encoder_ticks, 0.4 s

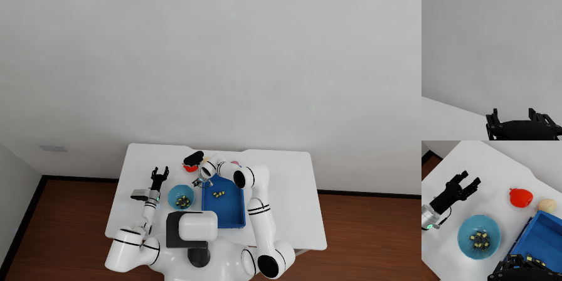R joints 118 90 -18 67 -31 32 12, 379 55 232, 16 21 -96, 65 -75 -6, 14. L joints -14 -120 118 19 -33 60 -27, 473 277 153, 100 -7 -6, -4 -93 36, 62. Camera -112 -36 1417, 53 4 -84, 8 -100 1
3393,3069,1849,2814,1699,2412,2185,14,1889,686,3389,2259,1676,2735,1740,62

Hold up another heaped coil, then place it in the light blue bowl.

3352,3172,1829,2803,1651,2266,2162,0,1889,686,3389,2259,1676,2735,1740,62
